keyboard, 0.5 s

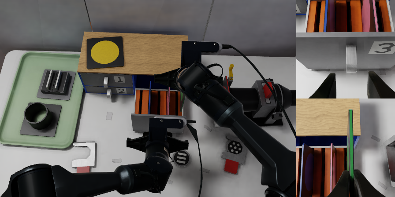R 98 683 399, 3 85 53, 100 0 -5, 4. L 28 815 296, 5 71 70, 100 -1 -5, 30. Camera 956, 0 90 45, 100 0 0

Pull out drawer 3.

R> w1 x4 L> a49 r27 w57 e6 j6 x5
